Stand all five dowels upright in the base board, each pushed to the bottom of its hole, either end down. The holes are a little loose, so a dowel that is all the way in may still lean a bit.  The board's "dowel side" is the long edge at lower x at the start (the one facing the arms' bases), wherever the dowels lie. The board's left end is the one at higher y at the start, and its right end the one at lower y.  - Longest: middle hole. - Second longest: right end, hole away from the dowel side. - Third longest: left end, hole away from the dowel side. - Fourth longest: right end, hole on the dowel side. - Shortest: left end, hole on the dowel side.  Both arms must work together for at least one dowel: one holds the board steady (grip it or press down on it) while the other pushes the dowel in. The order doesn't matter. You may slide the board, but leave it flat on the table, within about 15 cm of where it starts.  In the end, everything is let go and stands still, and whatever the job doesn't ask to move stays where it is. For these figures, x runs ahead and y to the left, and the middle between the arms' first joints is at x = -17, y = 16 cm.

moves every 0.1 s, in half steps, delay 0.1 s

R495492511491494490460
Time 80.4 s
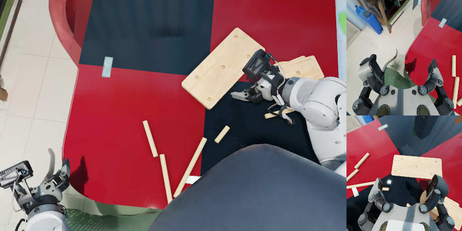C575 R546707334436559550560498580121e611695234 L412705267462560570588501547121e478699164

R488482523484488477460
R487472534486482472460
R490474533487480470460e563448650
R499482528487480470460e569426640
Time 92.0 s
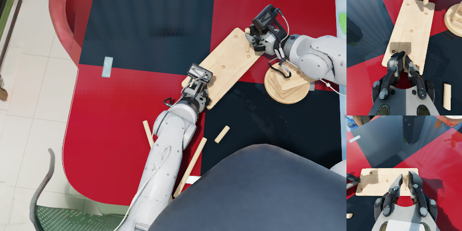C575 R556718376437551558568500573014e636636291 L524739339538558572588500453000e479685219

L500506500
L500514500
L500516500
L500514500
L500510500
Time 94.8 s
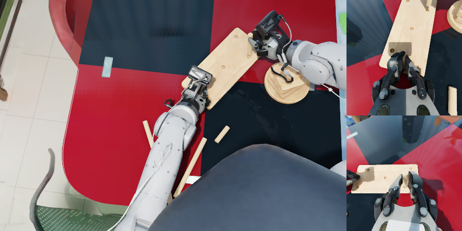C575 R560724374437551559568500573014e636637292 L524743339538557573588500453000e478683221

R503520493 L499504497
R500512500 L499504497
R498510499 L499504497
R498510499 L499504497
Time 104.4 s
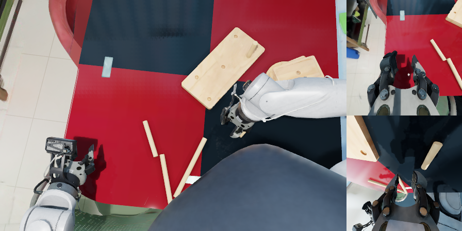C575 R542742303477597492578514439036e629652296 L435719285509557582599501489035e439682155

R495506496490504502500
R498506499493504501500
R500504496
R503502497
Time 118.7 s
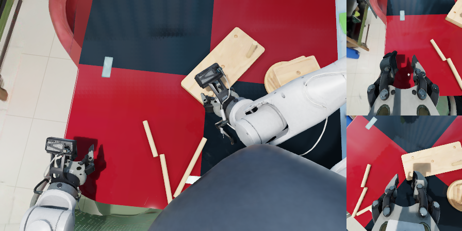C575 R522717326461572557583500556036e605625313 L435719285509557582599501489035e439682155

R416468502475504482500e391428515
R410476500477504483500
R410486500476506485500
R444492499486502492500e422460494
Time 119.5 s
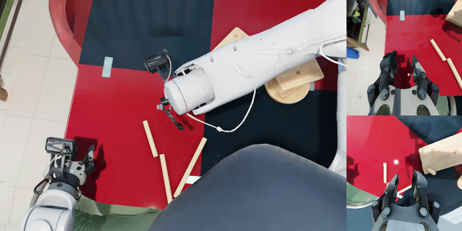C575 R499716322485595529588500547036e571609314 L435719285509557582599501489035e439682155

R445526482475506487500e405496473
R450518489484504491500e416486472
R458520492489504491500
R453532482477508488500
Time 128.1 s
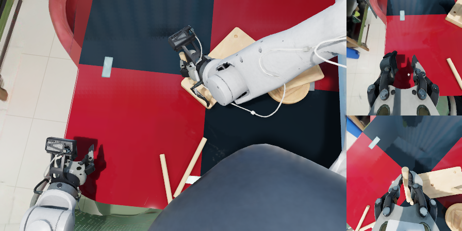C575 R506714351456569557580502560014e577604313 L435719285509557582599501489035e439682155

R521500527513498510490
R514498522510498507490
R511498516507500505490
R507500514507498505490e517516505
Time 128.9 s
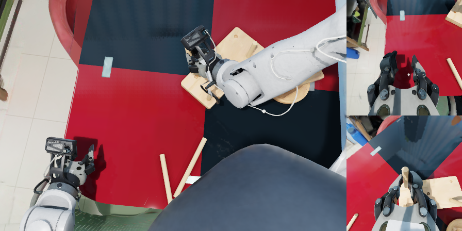C575 R510715356445555563577503564014e583610315 L435719285509557582599501489035e439682155

R508502517508500506490
R505500513
R502500510
R500496509
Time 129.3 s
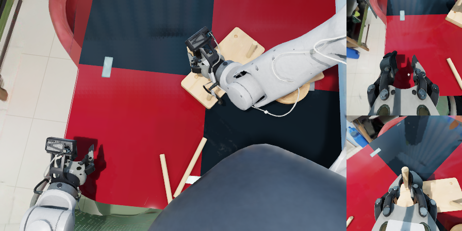C575 R511716357444552564576503565014e583613316 L435719285509557582599501489035e439682155

R499494508
R499494508
R499494508
R499494508
R498496504
R499496502
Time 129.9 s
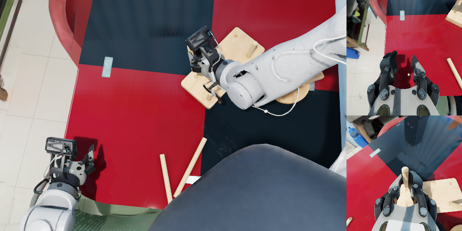C575 R511716358444551565576503564014e583613316 L435719285509557582599501489035e439682155

hold
hold
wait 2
R510518491
R520536485498498499490
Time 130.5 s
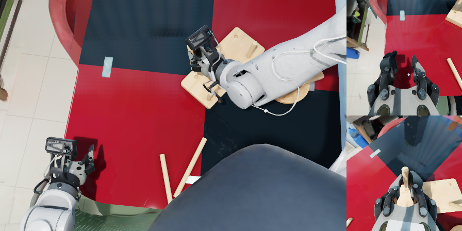C575 R511715358443550565576503564014e583613316 L435719285509557582599501489035e439682155

R522544479
R520538485
R510526491
R506520496
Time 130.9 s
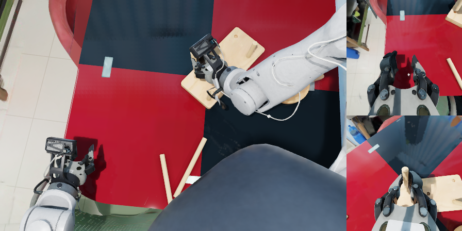C575 R514721355443551564576503565014e583617317 L435719285509557582599501489035e439682155

R499510502
R495506502
R494504504
R495506502
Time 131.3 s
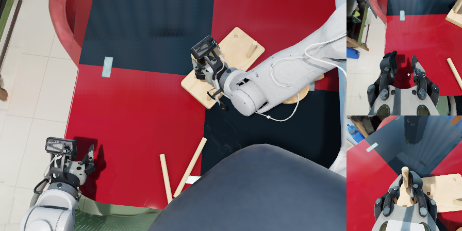C575 R514723355443551564576503565014e583619317 L435719285509557582599501489035e439682155

R495508502
R497510503
R503510497503502503490
R508506492508502506490
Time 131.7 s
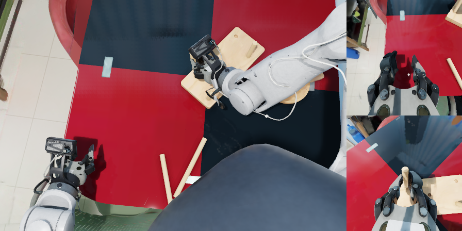C575 R513724356443551564576503565014e582619317 L435719285509557582599501489035e439682155

R513508486513500510490
R513508481514500513490e523546503
R515510480510502511490e523546503
R511508490506502507490
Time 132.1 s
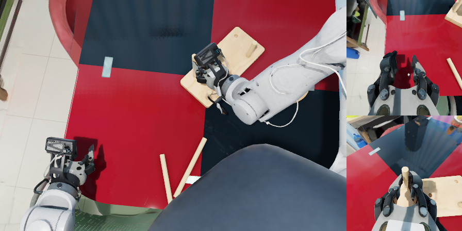C575 R515724354439539569576503565014e584627318 L435719285509557582599501489035e439682155

R510508493505500504490
R508504492508500506490
R510506491508502508490
R509508489508500508490
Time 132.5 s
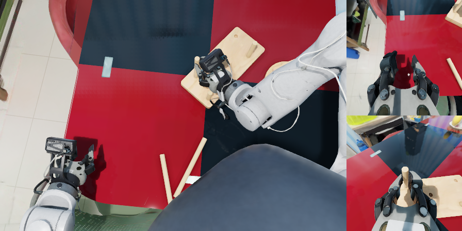C575 R516724352438531572576503565014e586631318 L435719285509557582599501489035e439682155

R509508491508500506490
R507508494
R503506497e512512499
Re512508499
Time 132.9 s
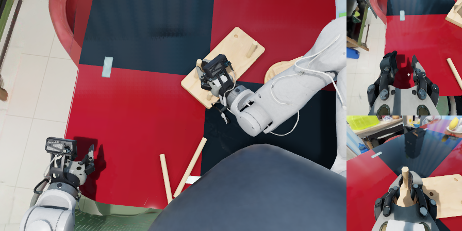C575 R517725351436526573576503565014e586636318 L435719285509557582599501489035e439682155

hold
hold
hold
R500500500500500500523
R499498502500500500523
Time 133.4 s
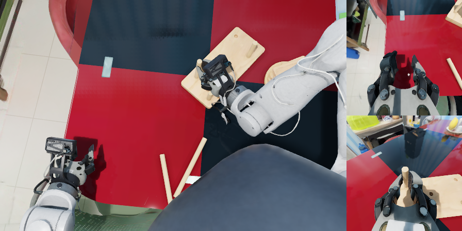C575 R518725351437526573576503565016e588635318 L435719285509557582599501489035e439682155

R511476485489504491518
R523452468478508481500
R515436461472510479500e560412483
R504436460471512481500e551420479
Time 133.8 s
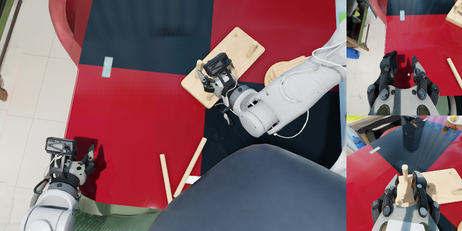C575 R521721346443541571579501562035e592627317 L435719285509557582599501489035e439682155

R488444458472512483500
R474452456472510483500
R461460450471508483500
R453466449472506483500
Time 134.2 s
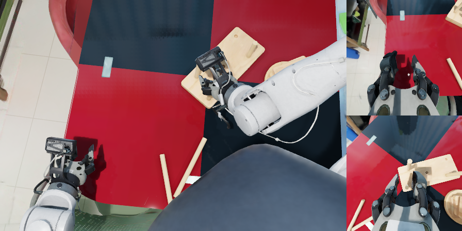C575 R521714338459565564585501553035e595613314 L435719285509557582599501489035e439682155

R446478443472506483500
R445488441470506484500e422454494
R462490468484502493500e435456489
R462492472488502493500
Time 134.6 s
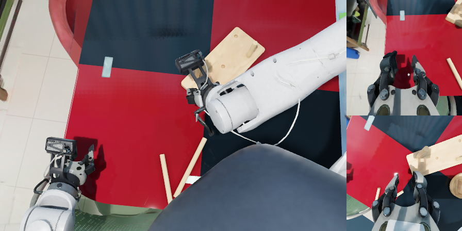C575 R512711326471582550588502547035e585606313 L435719285509557582599501489035e439682155

R463508455478508486500
R462504462483504490500e436476487
R465510460482504492500e431474483
R466516454479506488500
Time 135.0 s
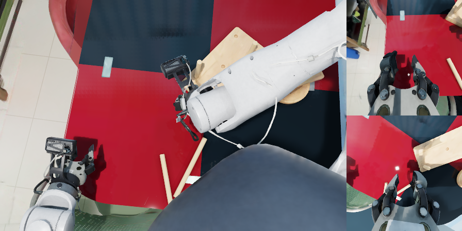C575 R506713318480590539590502543035e574602311 L435719285509557582599501489035e439682155

R464512462483504490500
R467520457481506489500e437496483
R466528448476508489500e429498477
R469524456482504492500
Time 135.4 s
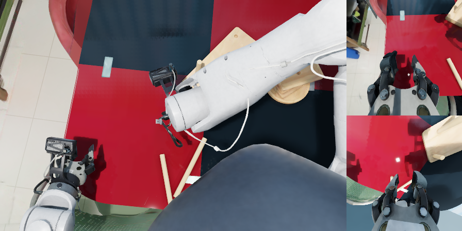C575 R500716308489596524593501537035e562601309 L435719285509557582599501489035e439682155

R476528456482506492500
R473536447476508489500e443518486
R475534452478508490500e443514479
R480536456482508492500
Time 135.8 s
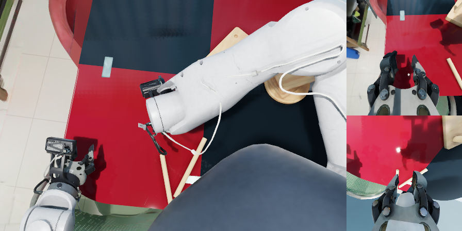C575 R495722298496600508595501532035e551604306 L435719285509557582599501489035e439682155

R482542451477508492500
R484540452479506493500
R487542455481508494500e462528487
R492542453480508496500e463526486
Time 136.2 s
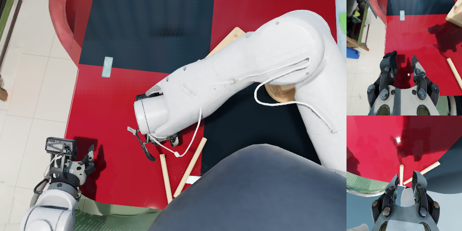C575 R492729290501600496596500527035e545609305 L435719285509557582599501489035e439682155

R496540463485506494500
R499526478491504496500
R501522483493502497500
R503522484492504499500
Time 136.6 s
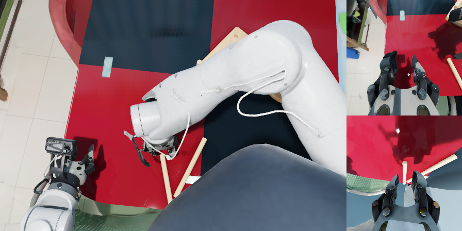C575 R490736282504599483598500522035e539615303 L435719285509557582599501489035e439682155

R503524484492504499500e484510491
R504520486495502498500e483506488
R503514493497500497500
R501512492
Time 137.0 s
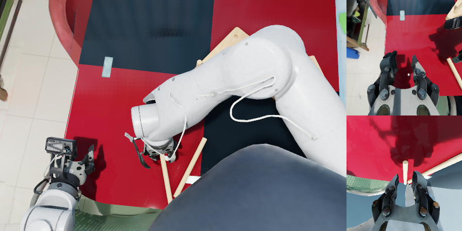C575 R490740279505598479598500520035e537617302 L435719285509557582599501489035e439682155

R502512495498502499500
R503510493496502498500
R502510495
R502510495498502499500e490502493
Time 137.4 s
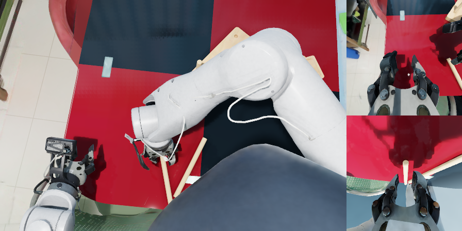C575 R490742277505597476598499519035e536619302 L435719285509557582599501489035e439682155

R503508497e491498491
R502504501
hold
hold
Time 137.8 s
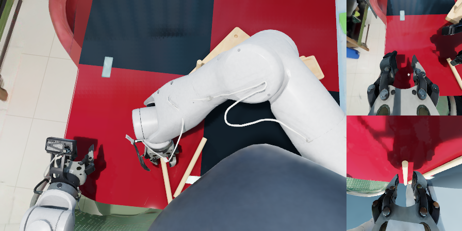C575 R491743276506597475598499518035e535620302 L435719285509557582599501489035e439682155

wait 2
R500510500
R501518498
R503522497
R503518497500498500500
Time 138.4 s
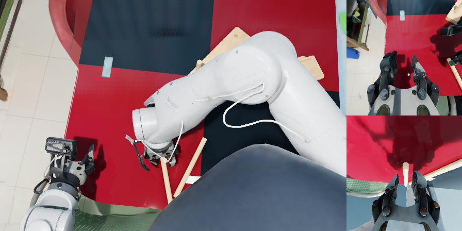C575 R491745276505597475598499518035e534621301 L435719285509557582599501489035e439682155

R503516499
R502514496
R502510496
R501510498498498499490
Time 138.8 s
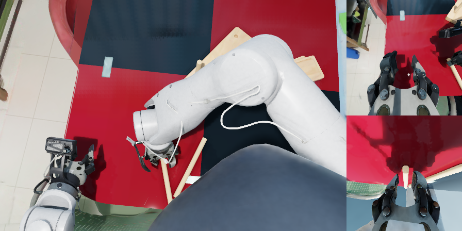C575 R491747276505597475598500519035e534623301 L435719285509557582599501489035e439682155

R502512501500498500490
R503512499500500500493
R503506499500500500473
R503504499500500500474
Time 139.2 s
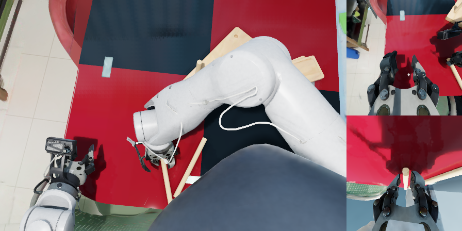C575 R491749276505597475598500519020e533624301 L435719285509557582599501489035e439682155

R502502501500500500487
R502502501500500500487
R503502499500500500487
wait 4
R502484501
R501468503
R498448510504500502490
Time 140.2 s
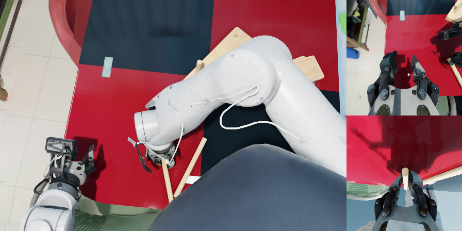C575 R492748276505597475598500519014e534623301 L435719285509557582599501489035e439682155

R500438515505498502490
R507438529509496504490
R513440541511496505490
R518442554514496504490
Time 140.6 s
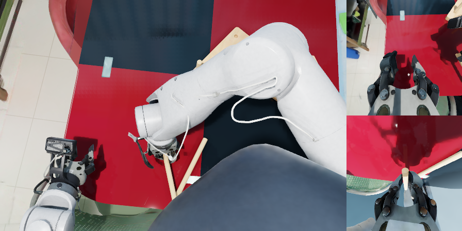C575 R493738280505598480598500521014e538613302 L435719285509557582599501489035e439682155

R525446563515494505490
R527452567515494505490
R525458561515496505490
R519466550513496506490
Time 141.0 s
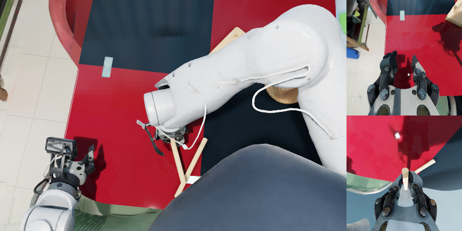C575 R498728292503600490597500526014e545603303 L435719285509557582599501489035e439682155

R521470551511496505490
R526468560514496504490
R525468561514496504490
R526470560513496506490
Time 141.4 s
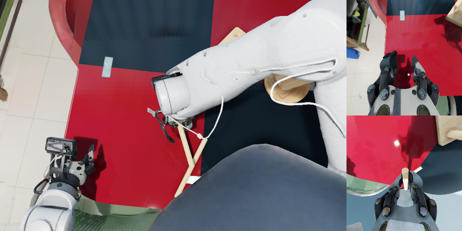C575 R503723302500600499596500529014e551598303 L435719285509557582599501489035e439682155

R527472562515496506490e549480508
R529472563515496506490e551482507
R516480538507498503490
R518480539509498504490
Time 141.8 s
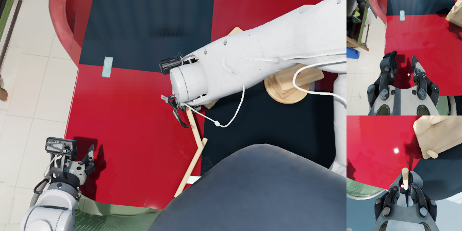C575 R509718316496599510594500533014e560593304 L435719285509557582599501489035e439682155

R522478554513494506490
R530474566515496506490
R519482541509498504490
R519484541509498504490e535496505
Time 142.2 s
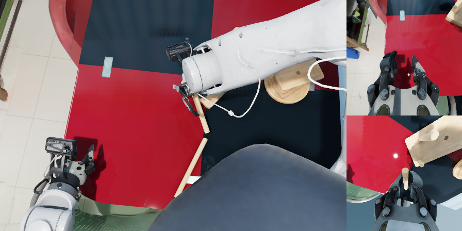C575 R513715326493598518593500537014e566590303 L435719285509557582599501489035e439682155

R522480554513494506490e543496506
R528478565514496508490
R518484543508498506490
R520484544511498505490
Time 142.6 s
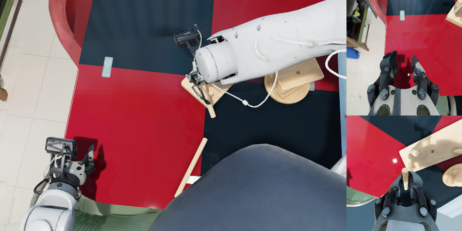C575 R518712336488596526592501540014e573590304 L435719285509557582599501489035e439682155

R521482555515494506490
R530480566514496508490
R521486542508498506490
R520484548511498505490
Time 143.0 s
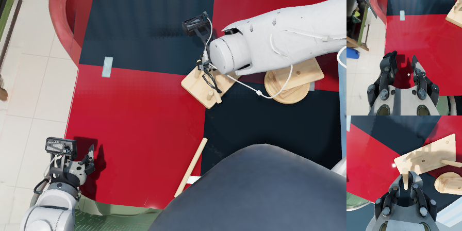C575 R523709346483593533590501544014e578589304 L435719285509557582599501489035e439682155

R522482560514494508490e540506504
R530480570517496510490e548510506
R518486543510500507490
R518488543508498506490
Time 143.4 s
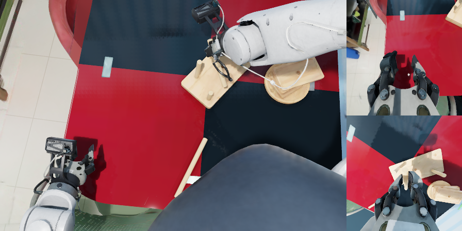C575 R527707357477588541588501547014e585590305 L435719285509557582599501489035e439682155

R522484560514494508490
R532484571517498510490
R531486568517496512490
R531488568515494511490
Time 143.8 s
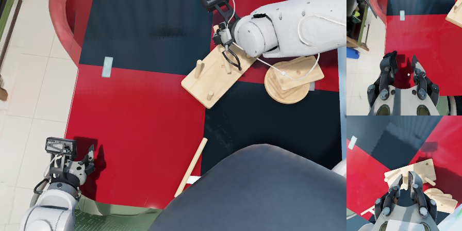C575 R532705368470582548586501551014e589592305 L435719285509557582599501489035e439682155

R530488561514496508490
R529490563516496509490e538528508
R530494566517494512490e541536511
R525498553512498512490
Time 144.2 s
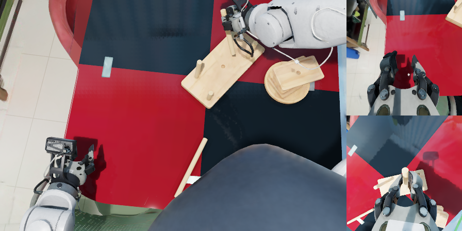C575 R537703381461574555582501557014e595596307 L435719285509557582599501489035e439682155

R526502551513498510490
R523500552515496511490
R524502544510498507490
R520506535508498506490
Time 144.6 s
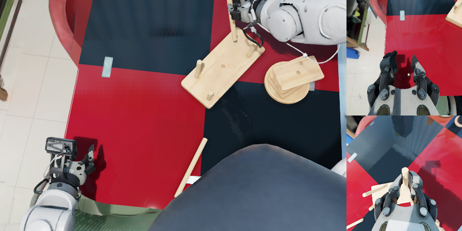C575 R540702390455566560581502559014e599601309 L435719285509557582599501489035e439682155

R514504532510496507490
R514506528510496507490
R509502524508498508490e515526506
R505500513
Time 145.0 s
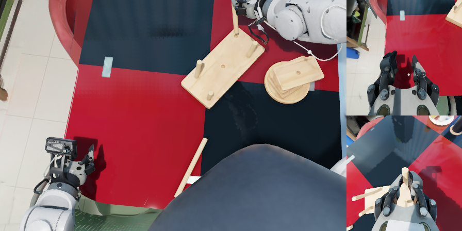C575 R544704396450559563579501562014e601606310 L435719285509557582599501489035e439682155

R501500512503500503490
R499502513505498504490
R501504512505498504490
R504504511505498504490
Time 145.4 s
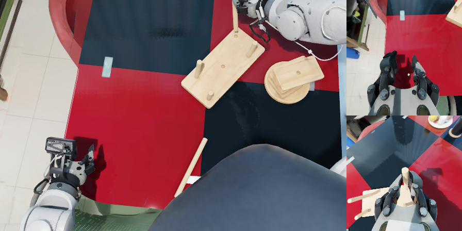C575 R545705398447556564578502563014e602610311 L435719285509557582599501489035e439682155

R501502512505498504490
R503504512505500504490
R500502509
R500500504
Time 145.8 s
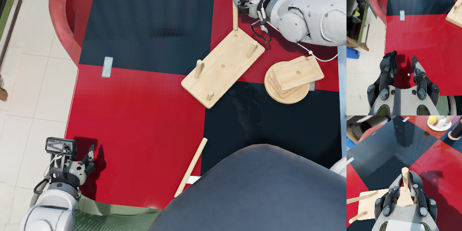C575 R546706400445553565577502563014e602612312 L435719285509557582599501489035e439682155

R497494503
R497494503
R497494503
R498494504
R499496502
hold
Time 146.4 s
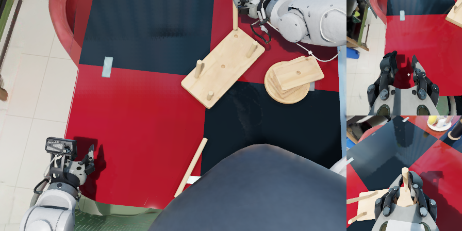C575 R546707400445552565577502563014e602613312 L435719285509557582599501489035e439682155

hold
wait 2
R509518489
R519538478499498502490
R523546473
